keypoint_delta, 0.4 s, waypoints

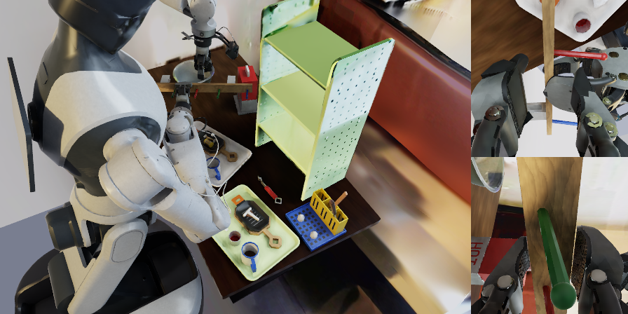R -186 841 1045, -3 4 100, -3 -100 4, 36. L -119 778 1046, -9 99 -8, -4 -8 -100, 33. Camera 1077, 0 76 65, 100 0 0

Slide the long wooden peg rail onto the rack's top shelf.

R498500499498465501500536498 L487465520549487465545502472
